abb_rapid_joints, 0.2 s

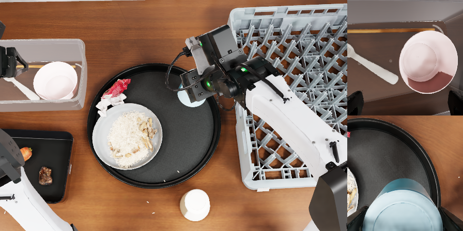R joints 28 103 84 -39 -5 3, 399 -20 153, 41 32 -85, 46 -88 -10, 62. L joints 30 128 124 -76 23 30, 440 433 155, 33 -26 -91, -8 -97 24, 77. Camera 24 43 888, 36 -1 -93, -2 -100 0
T_ROB_R: MoveAbsJ [28.1,103.5,83.8,-39.5,-5.1,2.8], vmax, fine, tool0;
T_ROB_R: g_MoveTo 62.3;
T_ROB_L: MoveAbsJ [30.1,128.4,124.0,-75.7,22.7,30.1], vmax, fine, tool0;
T_ROB_L: g_MoveTo 77.2;

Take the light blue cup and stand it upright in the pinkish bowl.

T_ROB_R: MoveAbsJ [25.9,99.9,79.9,-37.9,-12.9,6.3], vmax, fine, tool0;
T_ROB_R: g_MoveTo 58.0;
T_ROB_L: MoveAbsJ [30.6,123.9,124.9,-78.3,25.8,30.0], vmax, fine, tool0;
T_ROB_L: g_MoveTo 93.6;
